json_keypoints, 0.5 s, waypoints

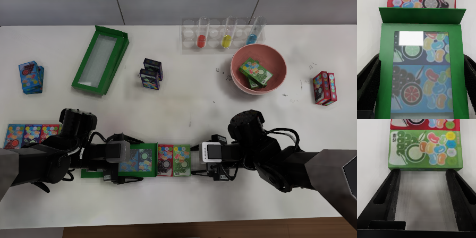R 264 -31 14, 1 79 -62, 100 -1 0, 52. L 268 115 13, -1 -79 -61, -100 1 0, 86. Camera 183 14 622, 30 -1 -95, -2 -100 0
{"right": {"points": [262.7, -125.7, 88.4, 227.6, -31.1, 14.1, 299.7, -31.7, 14.3]}, "left": {"points": [269.1, 210.7, 86.1, 214.8, 115.9, 13.3, 321.3, 114.9, 13.0]}}

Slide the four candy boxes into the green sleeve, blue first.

{"right": {"points": [263.3, -110.7, 88.8, 229.0, -16.3, 14.3, 299.9, -16.6, 14.9]}, "left": {"points": [269.1, 210.7, 86.3, 215.9, 115.9, 13.5, 320.2, 114.9, 13.2]}}
